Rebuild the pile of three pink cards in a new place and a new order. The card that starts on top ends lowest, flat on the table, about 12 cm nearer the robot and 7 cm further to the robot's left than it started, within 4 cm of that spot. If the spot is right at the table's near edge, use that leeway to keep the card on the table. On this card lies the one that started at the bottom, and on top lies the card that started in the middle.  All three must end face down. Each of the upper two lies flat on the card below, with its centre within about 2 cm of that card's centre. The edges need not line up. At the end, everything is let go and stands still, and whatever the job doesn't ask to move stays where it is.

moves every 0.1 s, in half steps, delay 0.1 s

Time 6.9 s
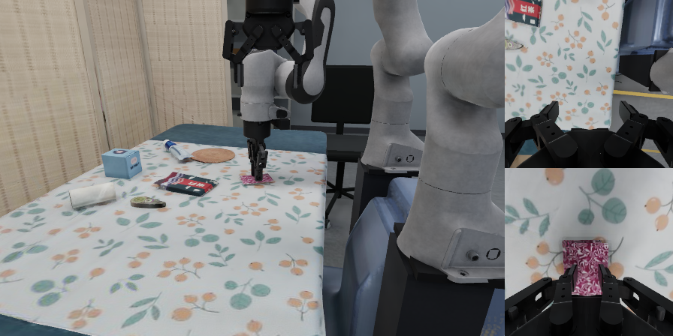C520 R502590475501600500524500403031e566437501 L505519396500600498599500483085e622435379

R502506499501500502540
R502508499500500500538
R501510497500500500529
R499508496500500500520
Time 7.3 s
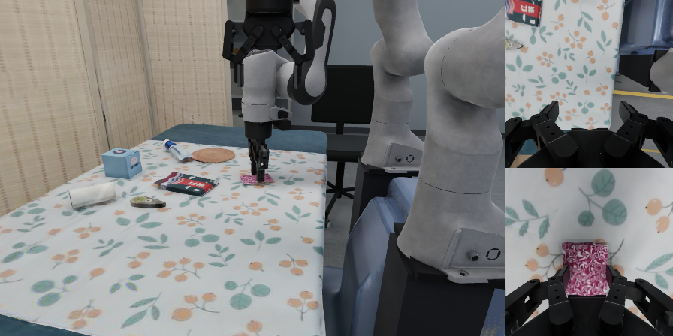C520 R503591475501600500524500403061e566437501 L505519396500600498599500483085e622435379

R499508496498500501511
R497506497
R497504499e498502490
Re500500489
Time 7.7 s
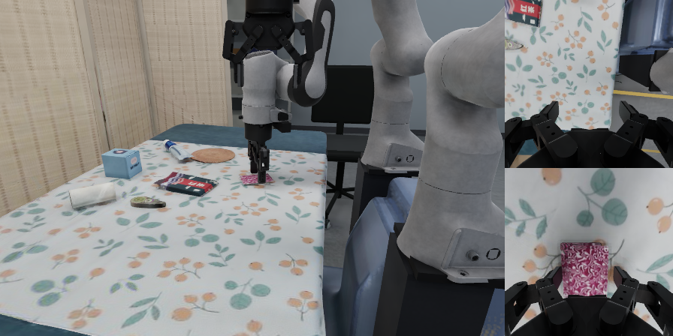C520 R503592475500600500524500403072e565438501 L505519396500600498599500483085e622435379

hold
hold
hold
hold
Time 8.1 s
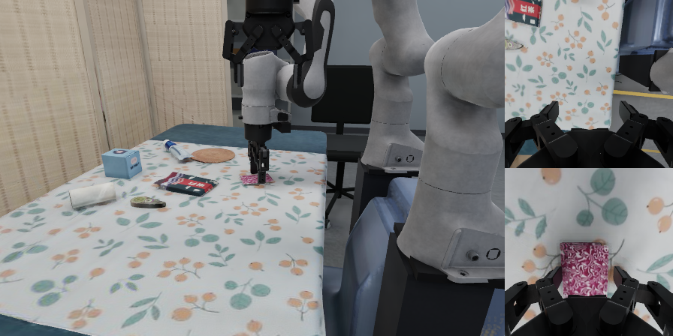C520 R503592475500600500524500403072e565438500 L505519396500600498599500483085e622435379

hold
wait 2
R499500498500500500471
R501500497500500500471
R501500497500500500475
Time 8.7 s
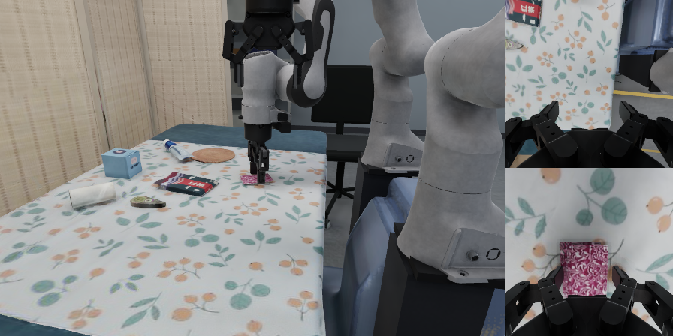C520 R503592474500600500525500403059e565438500 L505519396500600498599500483085e622435379

R500500500500502500484
R502502499502500499491
R502502499502500499491
R502502499500500500491
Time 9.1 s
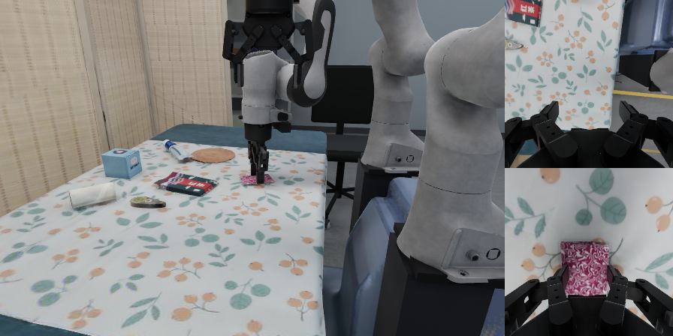C520 R503591474500600500524500403053e565438500 L505519396500600498599500483085e622435379

hold
hold
R501494502
R501488502
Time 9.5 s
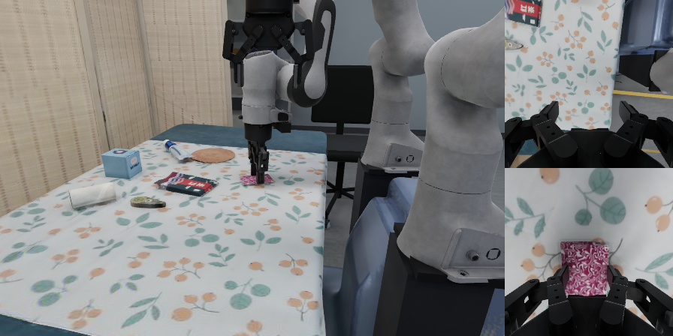C520 R503591474500600500524500403053e566437499 L505519396500600498599500483085e622435379

R526486484500496500490
R548484463500490500490
R561488453500490500490
R553490459501492502490
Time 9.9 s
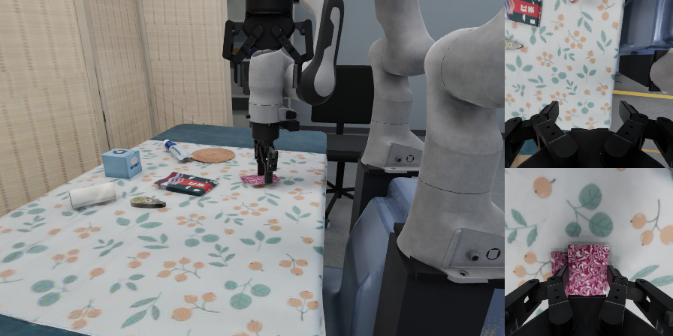C520 R512589468501600500530500405053e570436498 L505519396500600498599500483085e622435379

R550496464501490502490
R552498461501490502490
R531496475
R521496481501496502490
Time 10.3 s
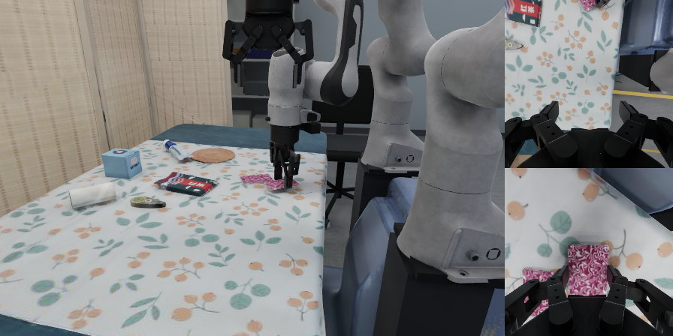C520 R522589461500600500535500407053e574434495 L505519396500600498599500483085e622435379

R521500483500494500490
R530502478e516496481
R525500480498498501490e518496480
R515496484499496503490
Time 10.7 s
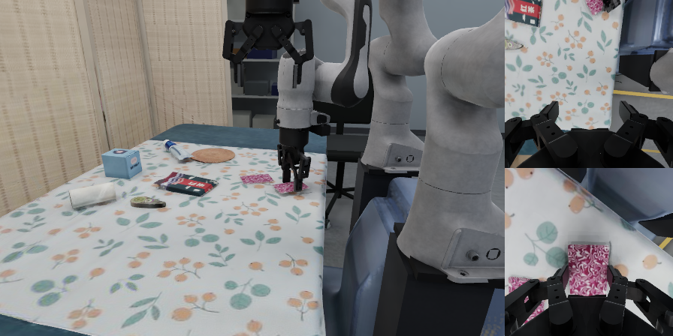C520 R527590457501600500538500408053e576434493 L505519396500600498599500483085e622435379

R511496489
R509498495501498502490
R508498493
R504502494
